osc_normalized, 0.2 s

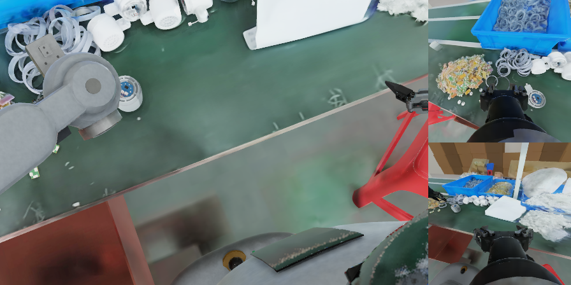R 292 -351 169, 77 20 -60, 23 -97 -2, 102. L 493 225 80, 42 26 -87, 27 -95 -16, 56. Camera 86 80 949, 25 -10 -96, -38 -93 0

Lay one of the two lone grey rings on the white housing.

[0.000, 0.000, 0.000, 0.000, 0.000, 0.000, -1.00, -0.020, -0.171, 0.067, -0.110, -0.037, 0.007, 0.69]
